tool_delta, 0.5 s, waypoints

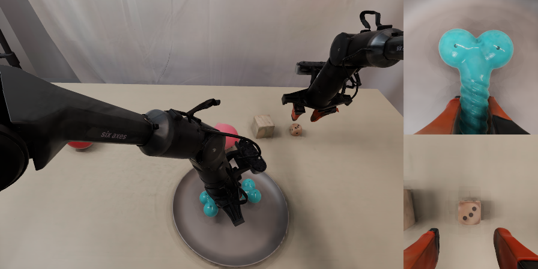R 290 412 486, 0 96 27, 100 0 0, 50. L 71 465 263, 32 94 11, 32 0 -95, 17. Camera 499, 1 71 70, 100 -2 0

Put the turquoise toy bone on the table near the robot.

R500500500500500500499 L510500471500500501483
